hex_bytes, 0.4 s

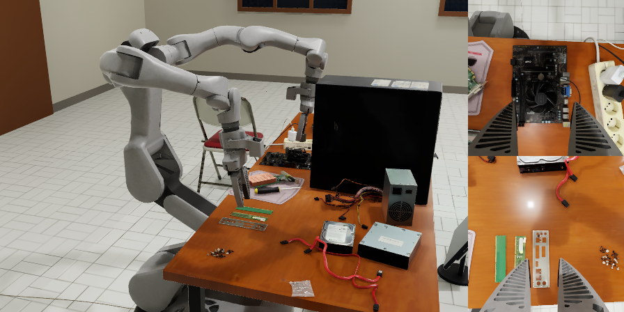R 31 707 1523, 16 99 -5, -35 1 -94, 55. L 293 682 2141, -14 99 4, 29 0 96, 102. Camera 807, 0 34 94, 100 0 0

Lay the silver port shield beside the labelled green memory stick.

8138427487FE7FF7FD87C800800800800800800253
